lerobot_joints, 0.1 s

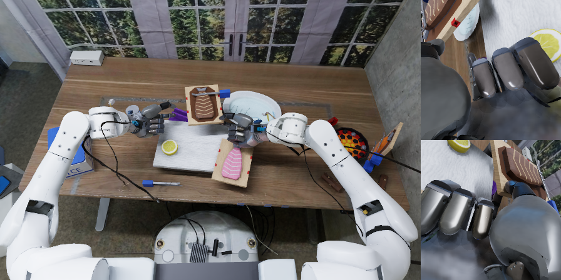R joints -34 -52 -27 -112 129 -40 -50, 541 -56 197, 37 93 -2, 12 -2 99, 7, tips -49 -152 232, -50 -168 231, -25 -143 134, -4 -144 128, 9 -151 122. L joints 34 45 17 -106 -109 59 49, 571 112 197, 22 -96 -14, 1 14 -99, 40, tips -85 134 224, -83 181 224, -40 140 131, -21 144 128, -4 149 121. Camera -2 -2 986, 50 -2 -86, -1 -100 1
{"right_j1.pos": -34.4, "right_j2.pos": -51.5, "right_j3.pos": -26.9, "right_j4.pos": -111.6, "right_j5.pos": 129.0, "right_j6.pos": -40.5, "right_j7.pos": -50.2, "right_grip.pos": 8, "right_thumb_x.pos": -49.0, "right_thumb_y.pos": -151.8, "right_thumb_z.pos": 231.8, "right_index_x.pos": -49.8, "right_index_y.pos": -168.0, "right_index_z.pos": 231.2, "right_middle_x.pos": -25.5, "right_middle_y.pos": -143.4, "right_middle_z.pos": 134.4, "right_ring_x.pos": -3.6, "right_ring_y.pos": -143.8, "right_ring_z.pos": 127.7, "right_little_x.pos": 9.5, "right_little_y.pos": -151.0, "right_little_z.pos": 121.8, "left_j1.pos": 34.3, "left_j2.pos": 45.5, "left_j3.pos": 17.1, "left_j4.pos": -105.8, "left_j5.pos": -108.7, "left_j6.pos": 59.4, "left_j7.pos": 48.8, "left_grip.pos": 41, "left_thumb_x.pos": -85.3, "left_thumb_y.pos": 134.0, "left_thumb_z.pos": 223.9, "left_index_x.pos": -83.1, "left_index_y.pos": 181.3, "left_index_z.pos": 223.9, "left_middle_x.pos": -40.2, "left_middle_y.pos": 140.1, "left_middle_z.pos": 131.2, "left_ring_x.pos": -20.7, "left_ring_y.pos": 144.4, "left_ring_z.pos": 128.0, "left_little_x.pos": -4.4, "left_little_y.pos": 148.8, "left_little_z.pos": 121.1}

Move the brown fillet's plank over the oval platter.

{"right_j1.pos": -34.4, "right_j2.pos": -51.5, "right_j3.pos": -26.9, "right_j4.pos": -111.6, "right_j5.pos": 129.0, "right_j6.pos": -40.5, "right_j7.pos": -50.2, "right_grip.pos": 0, "right_thumb_x.pos": -48.9, "right_thumb_y.pos": -151.7, "right_thumb_z.pos": 231.9, "right_index_x.pos": -49.4, "right_index_y.pos": -167.1, "right_index_z.pos": 230.9, "right_middle_x.pos": -25.5, "right_middle_y.pos": -143.4, "right_middle_z.pos": 134.4, "right_ring_x.pos": -3.6, "right_ring_y.pos": -143.8, "right_ring_z.pos": 127.7, "right_little_x.pos": 9.5, "right_little_y.pos": -151.0, "right_little_z.pos": 121.8, "left_j1.pos": 31.6, "left_j2.pos": 46.4, "left_j3.pos": 21.0, "left_j4.pos": -104.5, "left_j5.pos": -111.9, "left_j6.pos": 55.7, "left_j7.pos": 49.8, "left_grip.pos": 44, "left_thumb_x.pos": -84.9, "left_thumb_y.pos": 134.7, "left_thumb_z.pos": 223.7, "left_index_x.pos": -82.7, "left_index_y.pos": 180.6, "left_index_z.pos": 223.7, "left_middle_x.pos": -40.2, "left_middle_y.pos": 140.1, "left_middle_z.pos": 131.2, "left_ring_x.pos": -20.7, "left_ring_y.pos": 144.4, "left_ring_z.pos": 128.1, "left_little_x.pos": -4.4, "left_little_y.pos": 148.8, "left_little_z.pos": 121.0}
